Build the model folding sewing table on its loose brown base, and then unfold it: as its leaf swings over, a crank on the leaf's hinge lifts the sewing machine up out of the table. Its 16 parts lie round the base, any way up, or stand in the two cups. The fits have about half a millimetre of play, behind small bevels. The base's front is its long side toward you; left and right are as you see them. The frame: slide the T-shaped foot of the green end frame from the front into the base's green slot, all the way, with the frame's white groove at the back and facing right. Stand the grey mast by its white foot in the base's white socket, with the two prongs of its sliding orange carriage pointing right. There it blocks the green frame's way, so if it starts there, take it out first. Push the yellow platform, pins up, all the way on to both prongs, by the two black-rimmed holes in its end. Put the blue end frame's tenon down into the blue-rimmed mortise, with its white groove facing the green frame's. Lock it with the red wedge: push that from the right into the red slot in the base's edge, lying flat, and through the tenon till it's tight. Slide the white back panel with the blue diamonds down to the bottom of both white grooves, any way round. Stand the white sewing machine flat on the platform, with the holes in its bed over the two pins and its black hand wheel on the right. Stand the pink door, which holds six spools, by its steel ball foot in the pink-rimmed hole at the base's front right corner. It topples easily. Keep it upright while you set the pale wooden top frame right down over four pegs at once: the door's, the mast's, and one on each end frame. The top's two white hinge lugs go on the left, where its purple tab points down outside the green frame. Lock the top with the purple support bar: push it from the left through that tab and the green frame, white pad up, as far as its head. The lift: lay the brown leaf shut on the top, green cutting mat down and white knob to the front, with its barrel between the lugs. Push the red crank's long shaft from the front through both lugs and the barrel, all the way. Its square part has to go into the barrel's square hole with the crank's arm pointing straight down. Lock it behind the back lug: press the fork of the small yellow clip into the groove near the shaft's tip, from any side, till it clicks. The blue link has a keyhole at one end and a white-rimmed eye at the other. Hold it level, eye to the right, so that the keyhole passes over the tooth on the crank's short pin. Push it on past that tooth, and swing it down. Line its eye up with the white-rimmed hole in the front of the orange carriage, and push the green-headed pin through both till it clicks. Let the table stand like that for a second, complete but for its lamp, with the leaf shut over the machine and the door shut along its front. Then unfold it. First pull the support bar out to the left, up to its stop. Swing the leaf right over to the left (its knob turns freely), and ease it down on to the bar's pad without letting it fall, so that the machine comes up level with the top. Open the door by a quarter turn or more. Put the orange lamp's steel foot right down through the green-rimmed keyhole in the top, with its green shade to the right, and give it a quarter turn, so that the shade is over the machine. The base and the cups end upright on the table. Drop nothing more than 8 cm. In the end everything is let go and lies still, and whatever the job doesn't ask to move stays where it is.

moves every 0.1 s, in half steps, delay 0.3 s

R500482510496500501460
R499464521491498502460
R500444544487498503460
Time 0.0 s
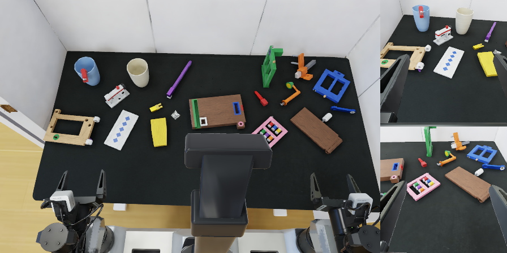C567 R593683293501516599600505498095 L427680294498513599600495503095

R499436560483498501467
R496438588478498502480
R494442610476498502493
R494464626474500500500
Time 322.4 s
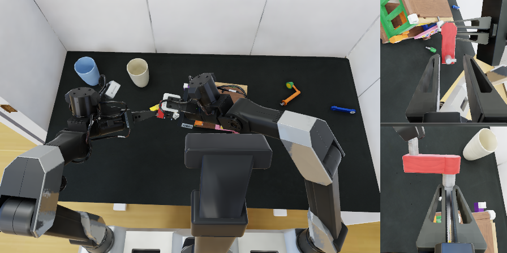C567 R482681342431561538513459590008 L473673335585537538550422463029

R482512465529462520493 L529484469476504527500
R483494473528468531493 L524486460478508530500
R492484471524470532493 L513486449480510536500
R502488465520472531493 L503488441481510541500
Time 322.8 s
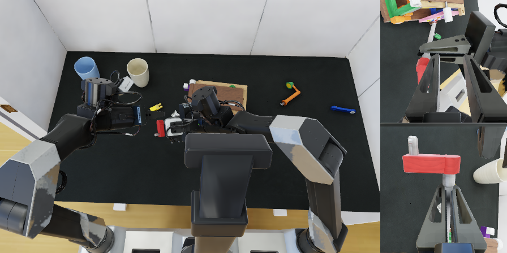C567 R478688333416549523488441580008 L479672330575561528566428479029

R510492464516474526493 L494488435486514540500
R515498465512478518493 L487490436487516538500
R516500472512484511493 L483502444490514536500
R512498477510488510493 L486512454494514533500
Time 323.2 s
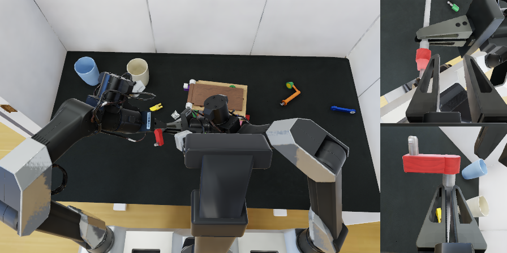C567 R477685326405529511486428568008 L478670320557580516582445482029

R506498488505494506493 L497524471495510522500
R503500497 L510532487496508511500
L507524497498504504500
L503512497
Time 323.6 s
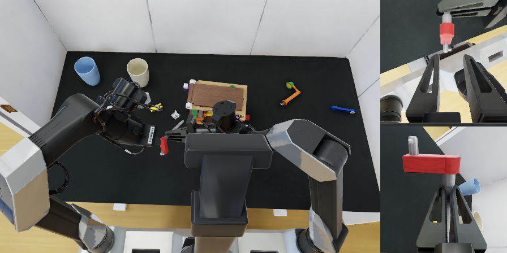C567 R479685322402522504486423562008 L475672311539592508590464476029

hold
hold
hold
L504520502
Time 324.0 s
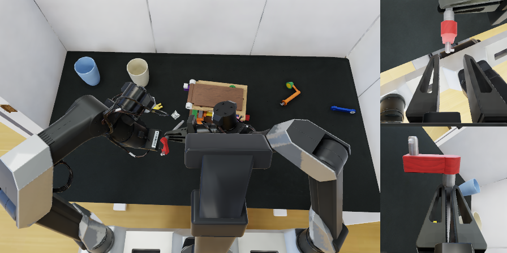C567 R480685322402522504486423562008 L475675310538592507590465476029

L508534504502502499500
L504528502
L504522499
L508522501
L508522501
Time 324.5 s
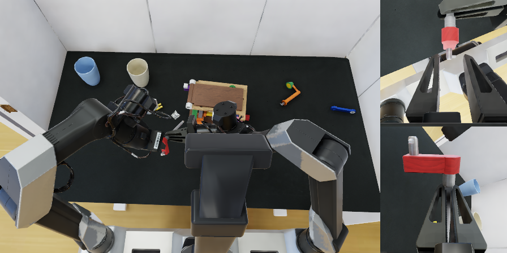C567 R480685322402522504485423562008 L476679311538592507590465475029

L507520499
L506516501
L504516499
L506516501
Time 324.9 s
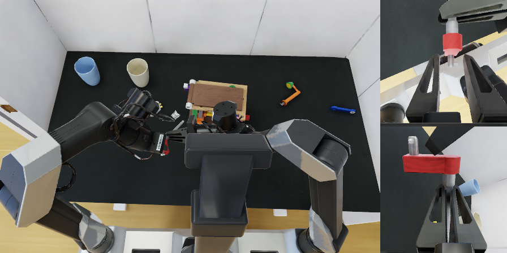C567 R480685322402522504486423562008 L478682311539592508590464474029

L506516501
L503510500
L502506499
hold
